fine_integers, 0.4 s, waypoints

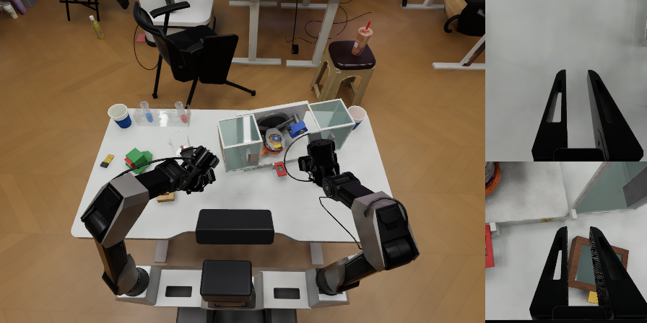R 382 -280 146, 80 -12 -59, 5 -97 25, 18. L 319 118 92, 54 1 -84, 21 -97 12, 17. Camera -93 -26 896, 51 -1 -86, 0 -100 1
38177,-27980,14572,26218,2316,12959,1773,31882,11815,9222,29365,3697,8627,1671

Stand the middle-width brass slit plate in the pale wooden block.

43388,-20342,17837,22202,6436,16900,2955,32159,23870,7838,28657,10940,3130,3031
